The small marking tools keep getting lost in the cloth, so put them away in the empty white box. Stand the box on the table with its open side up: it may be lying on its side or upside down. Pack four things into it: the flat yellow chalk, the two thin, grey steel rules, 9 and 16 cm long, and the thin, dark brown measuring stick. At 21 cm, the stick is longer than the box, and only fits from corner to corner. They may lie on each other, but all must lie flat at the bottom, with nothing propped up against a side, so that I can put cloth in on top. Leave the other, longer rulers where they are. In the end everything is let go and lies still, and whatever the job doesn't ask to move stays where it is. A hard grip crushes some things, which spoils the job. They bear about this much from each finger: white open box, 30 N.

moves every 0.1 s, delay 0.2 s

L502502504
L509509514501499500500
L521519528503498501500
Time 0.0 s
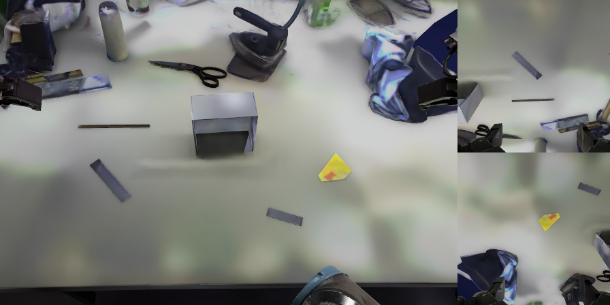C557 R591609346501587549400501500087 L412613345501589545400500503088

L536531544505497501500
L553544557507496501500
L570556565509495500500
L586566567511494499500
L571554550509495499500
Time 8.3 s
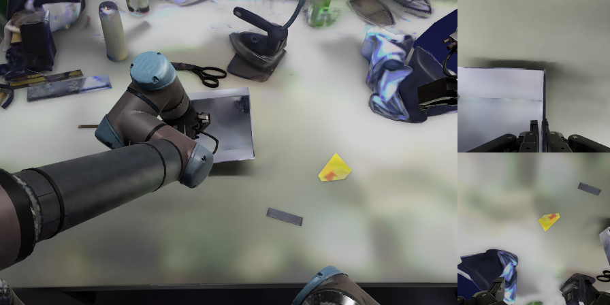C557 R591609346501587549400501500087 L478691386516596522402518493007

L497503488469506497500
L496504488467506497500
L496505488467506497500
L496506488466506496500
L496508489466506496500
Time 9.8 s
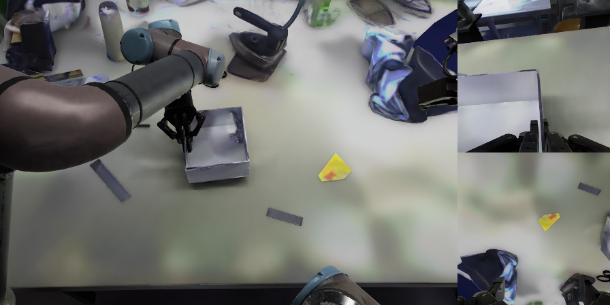C557 R591609346501587549400501500087 L475699377517573434402516493007

L500505499498500506500
L500503499499500504517
L500501499499500502517
L500501499500500501517
L501500499500500501517
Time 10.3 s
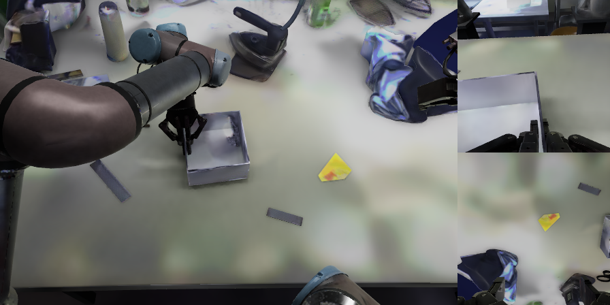C557 R591609346501587549400501500087 L474702377512572431401509492007

L499484509500500500505
L497468519
L495452528
L493443534
L485446532503508497506
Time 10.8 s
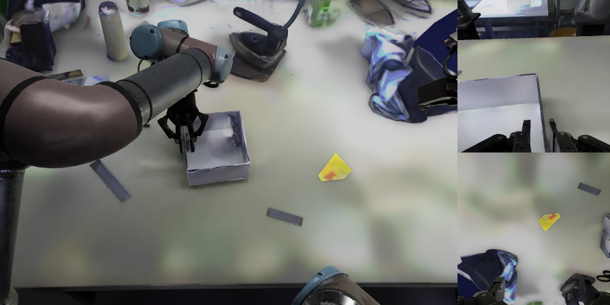C557 R591609346501587549400501500087 L474699379511572431401508492024

L477453529507515495506
L470460525510522493506
L465466522512526492506
L472474516510521493500
L479481511507515495500
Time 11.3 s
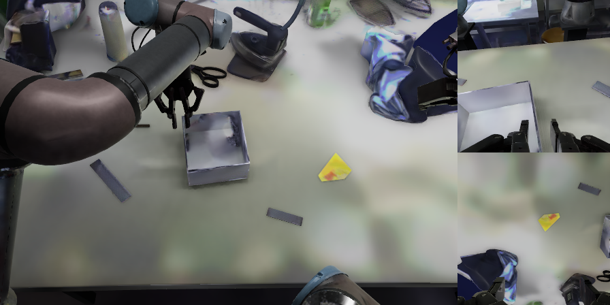C557 R591609346501587549400501500087 L470684388507574433401511503029

L488489507504508497500
L493493504502504498500
L496496502
L498497501
L498497501
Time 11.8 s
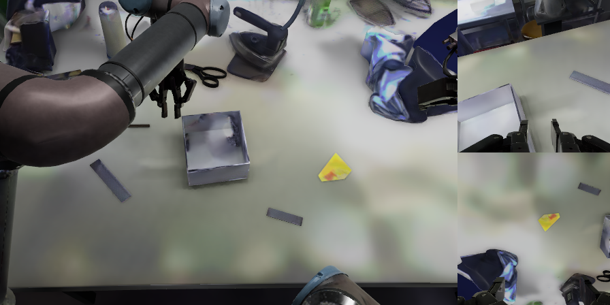C557 R591609346501587549400501500087 L464680391501578438403515519030

L499498500
hold
hold
hold
hold
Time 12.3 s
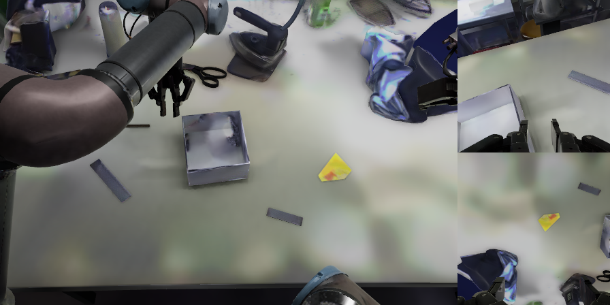C557 R591609346501587549400501500087 L464679392501579438403516519030

hold
L500502500501500500500
L497506503502503498500
L492510506504506495500
L486516511507511491500
L479522515510515488500
L473528518513520485500
L468532521515524484500
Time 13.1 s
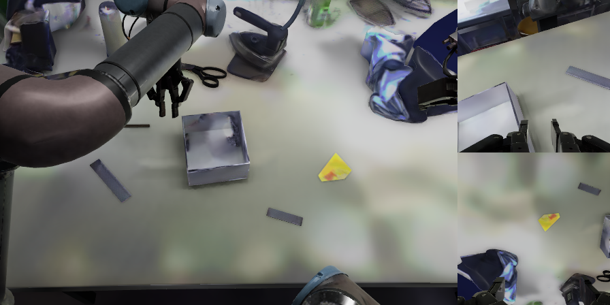C557 R591609346501587549400501500087 L462681393501580440405519524030

L463535523517528482500
L458537525519531482500
L454538525521534482500
L450538525522536484500
L447537523523538485500
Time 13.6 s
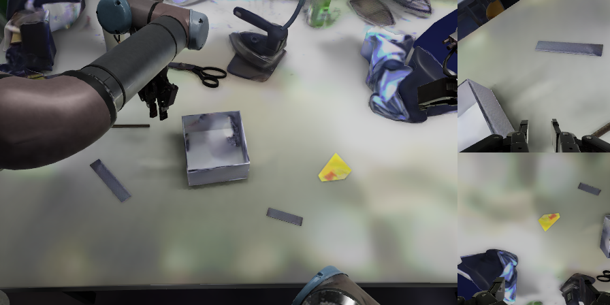C557 R591609346501587549400501500087 L453691399503588453418529550030

L445535521523539487500
L445532519523539490500
L445528516522539492500
L446524513521537495500
L449520510520535497500
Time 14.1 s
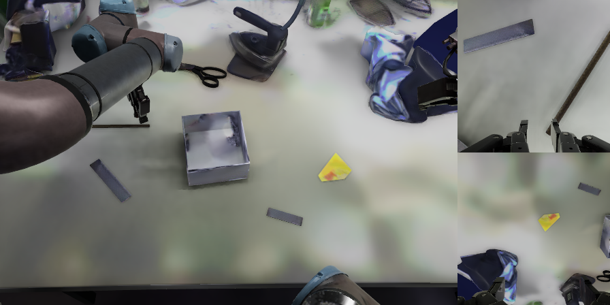C557 R591609346501587549400501500087 L438702406504596473449525582030

L452517508518532499500
L457514506516529500500
L463511504513525501500
L470508502511520501500
L478505501508515501500
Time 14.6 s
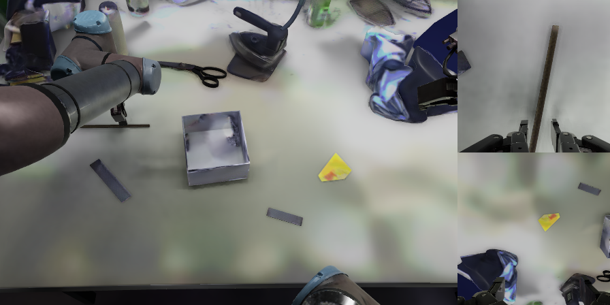C557 R591609346501587549400501500087 L423708410502600492482509598030

L485503501505509501500
L491501501503505501500
L495500501501503501500
L497500501
hold
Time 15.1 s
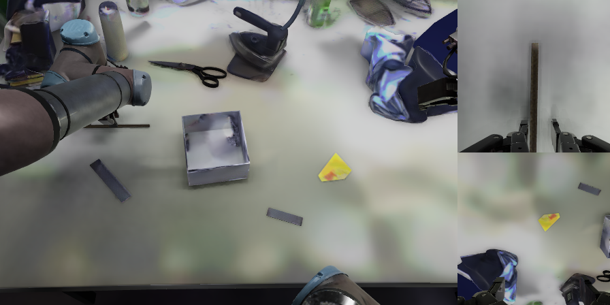C557 R591609346501587549400501500087 L417709410500600499496501600030

hold
hold
hold
hold
hold
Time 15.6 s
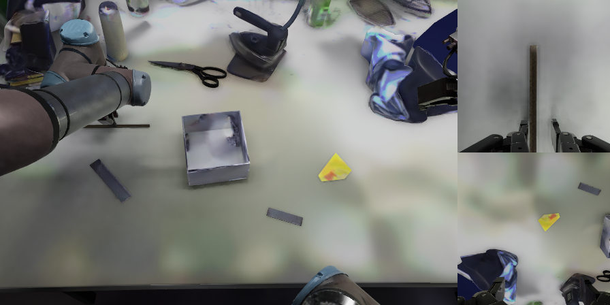C557 R591609346501587549400501500087 L417709410500600499497501600030

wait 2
L500501498
L500501497
L500501496
L500501496
L500500496
L500499496
L500499496
L500499496
L500499496
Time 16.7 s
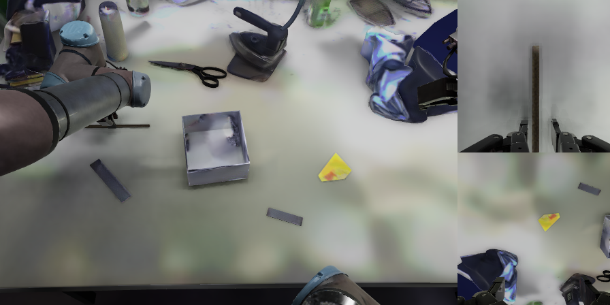C557 R591609346501587549400501500087 L416710409500600499498501600030

L501499496
L501499497
L501500498
L501501499
L501502500
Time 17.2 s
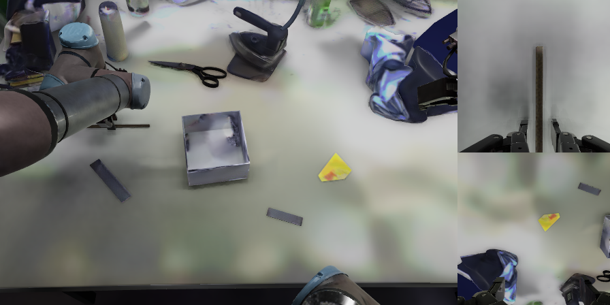C557 R591609346501587549400501500087 L416710408500600499497501600030

L501502500
L501503500
L501503500
L501503499
L501503499
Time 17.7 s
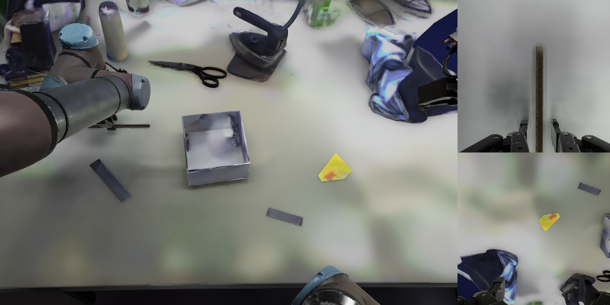C557 R591609346501587549400501500087 L416711408500600499497501600030

L501503499
L501503499
L501502500
L501502500
L501502500
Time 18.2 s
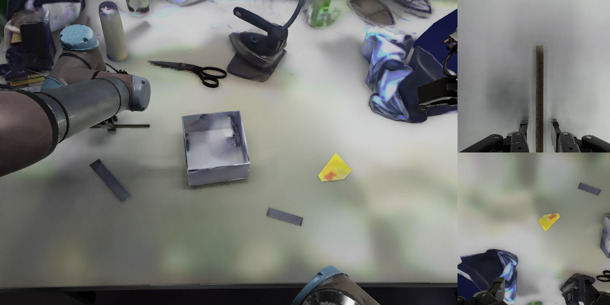C557 R591609346501587549400501500087 L416711408500600499497501600030

L501502500
L501502500
L501502499
L501502499
hold
L500501500
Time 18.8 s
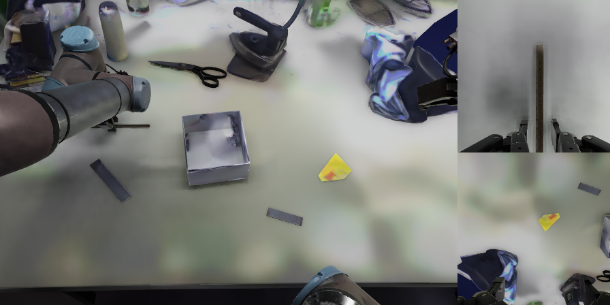C557 R591609346501587549400501500087 L416712408500600499497501600030

L500501500
L500501500
L500502500
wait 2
L500502500
hold
L500502500
hold
L500501500
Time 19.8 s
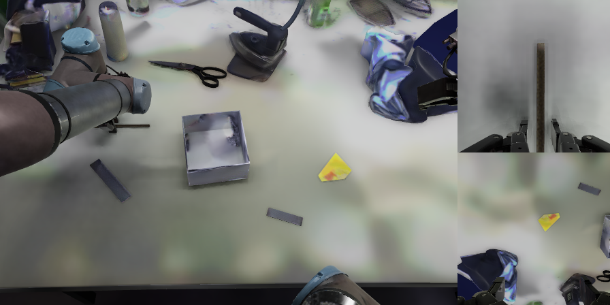C557 R591609346501587549400501500087 L416713408500600499497501600030

L500502500
L500502500
L500500500
hold
L500499500
L500498499
L500497499
L500497499
L500497499
L499498500
L499498500
L499498501
L499498501
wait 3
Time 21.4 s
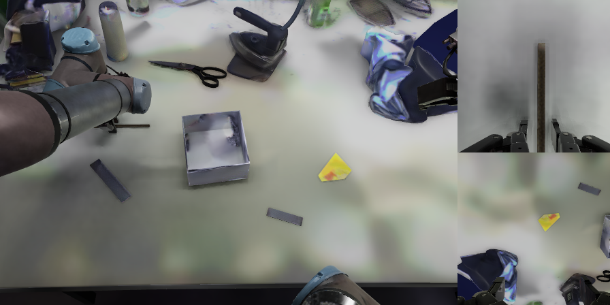C557 R591609346501587549400501500087 L416713408500600499497501600030

hold
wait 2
L500500500500500500477
L500500500500500500477
L500500500500500500477
hold
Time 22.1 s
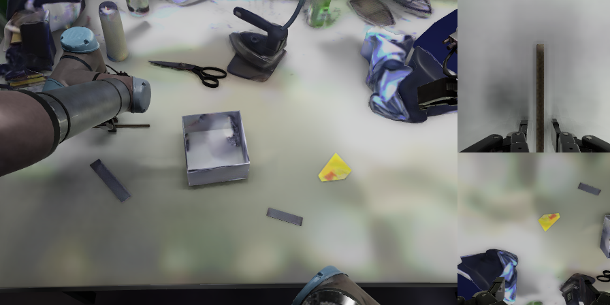C557 R591609346501587549400501500087 L416713408500600499497501600030

L500500500500500500490
hold
hold
hold
L500482500
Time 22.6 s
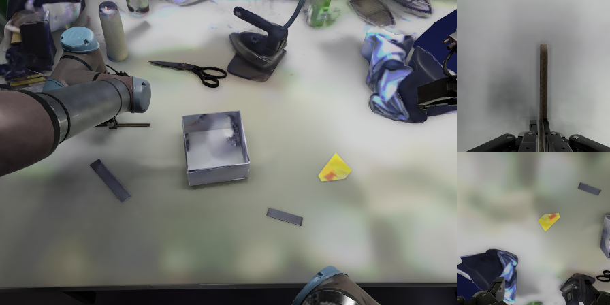C557 R591609346501587549400501500087 L416713408500600499497501600009

L500464500
L500447500
L500435500
L510440497500492500500
L519448494500483500500
L529457492500475500500
L536464490500470500500
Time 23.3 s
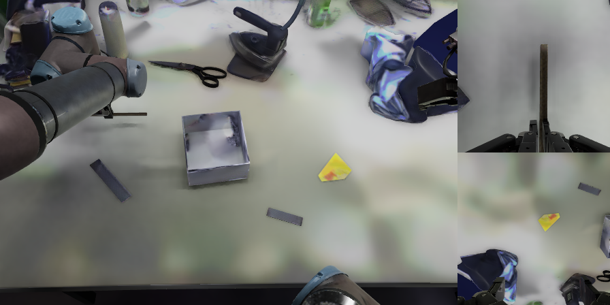C557 R591609346501587549400501500087 L416698408500600499496501600009

L529474492500476500500
L521483494500483500500
L513490496500490500500
L507495498500495500500
L504498499
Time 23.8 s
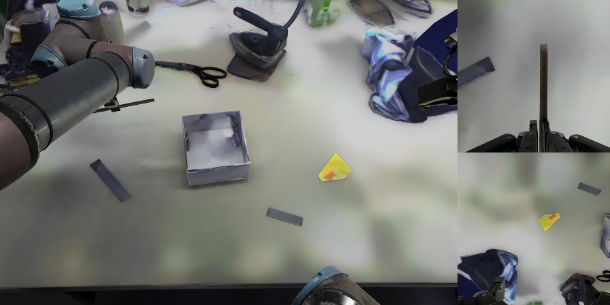C557 R591609346501587549400501500087 L424689405500600499472500596009

L502499499
hold
hold
hold
hold
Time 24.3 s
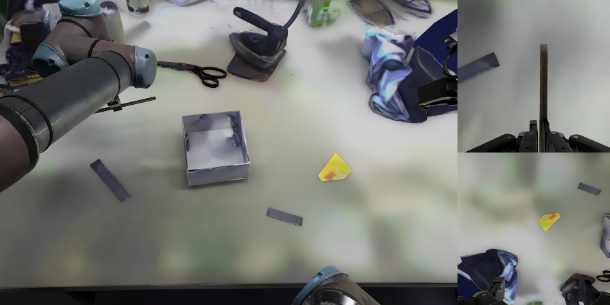C557 R591609346501587549400501500087 L426688405500600500468500595009

hold
L503501500
L512500500499498500500
L527499499498494500500
L544498497496489501500
L561496495495485502500
L575496492494481503500
L587495487493478504500
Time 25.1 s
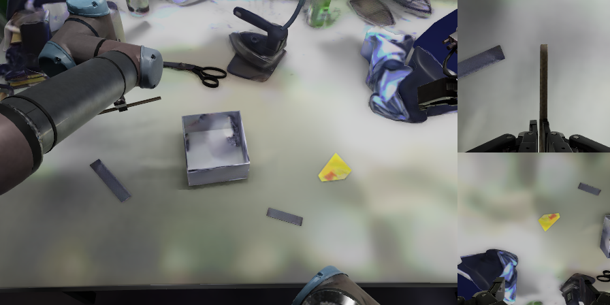C557 R591609346501587549400501500087 L431687404500600498465502594009

L596494482493476505500
L601493477493474507500
L603492472493474508500
L600491468494474510500
L595491465494475510500
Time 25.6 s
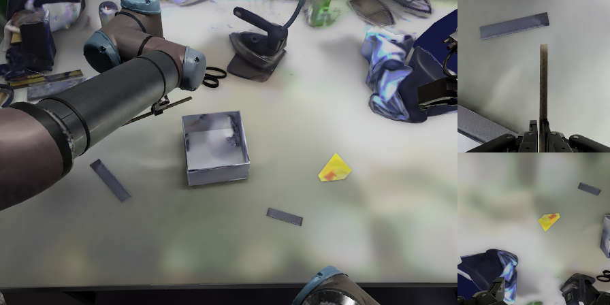C557 R591609346501587549400501500087 L457685400496600491445506583008

L586491464495477510500
L575492466497480510500
L561493470498483508500
L545495477499488507500
L529497485499492504500
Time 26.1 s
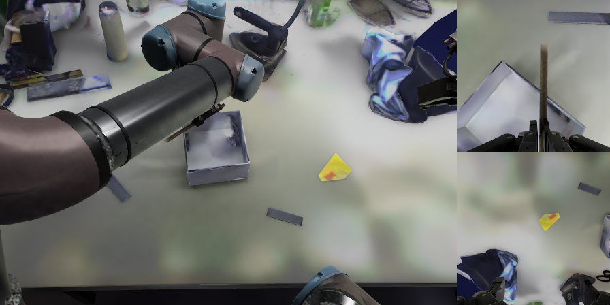C557 R591609346501587549400501500087 L484683389490598484425503567008

L517499491499495503500
L509500496
L504501499
L502501500
hold
